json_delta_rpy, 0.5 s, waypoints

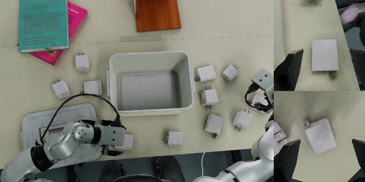R 278 -413 71, 22 -4 -98, 60 -79 16, 71. L 168 48 66, -8 -67 -74, -99 16 -3, 66. Camera 78 7 918, 28 -1 -96, -5 -100 0

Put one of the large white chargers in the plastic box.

{"right": {"position": {"x": -8.3, "y": -6.2, "z": -49.4}, "rotation": {"roll": -0.2, "pitch": -0.4, "yaw": 0.7}, "grip": 0.83}, "left": {"position": {"x": 0.1, "y": 0.0, "z": 0.1}, "rotation": {"roll": -0.1, "pitch": 0.1, "yaw": 0.0}, "grip": 0.82}}
